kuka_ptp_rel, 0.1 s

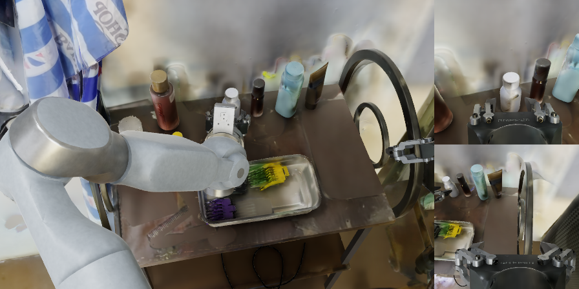R joints -105 -20 75 136 148 -28 57, 429 -226 227, 57 8 -82, 13 -99 -1, 102. L joints 147 63 -70 -96 -126 -20 -36, 668 80 64, 82 -17 -55, -21 -98 0, 55. Camera -10 184 957, 55 -6 -84, -11 -99 0

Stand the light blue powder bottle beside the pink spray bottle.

L: PTP_REL {A1 -0.53, A2 -0.38, A3 0.16, A4 -1.10, A5 0.12, A6 -0.19, A7 -0.47}
L: GRIP(57.1)
